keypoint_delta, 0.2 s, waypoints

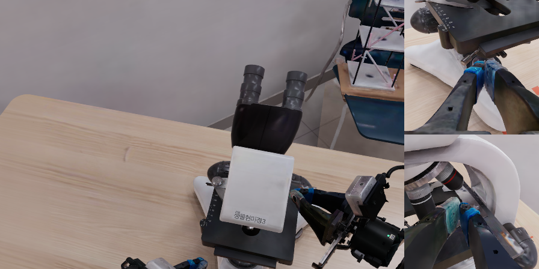R 144 564 362, -77 7 63, 63 0 78, 0. L -1 620 276, 64 14 75, 76 -1 -65, 0. Camera 798, 0 76 65, 100 0 0

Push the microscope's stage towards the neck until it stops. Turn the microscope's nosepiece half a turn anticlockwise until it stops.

R502509467515499521518499518 L500500499500499499500499499
